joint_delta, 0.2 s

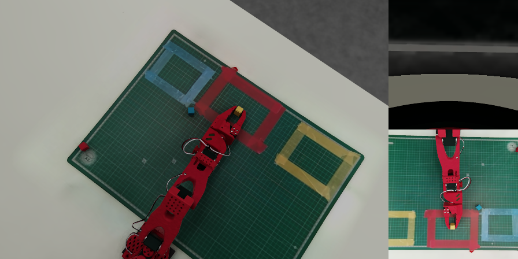R joints -5 58 -14 -27 -86, 387 23 18, 95 8 -30, -9 100 -2, 18. Camera 161 -4 749, 16 13 -98, 61 -79 0

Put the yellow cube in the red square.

R500497503500500517
